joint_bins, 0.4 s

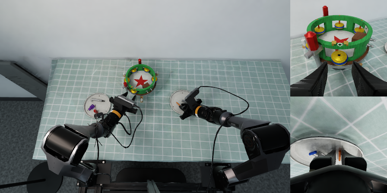R joints 13 105 -35 -60 -19 34, 334 -148 13, 45 42 -79, -69 73 -1, 11. L joints -26 100 -22 3 -53 -4, 353 131 101, 84 -40 -36, -43 -90 0, 39. Camera 36 50 851, 39 1 -92, 2 -100 0

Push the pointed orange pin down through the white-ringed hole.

128 120 126 101 131 156 0 123 122 125 116 142 144 100
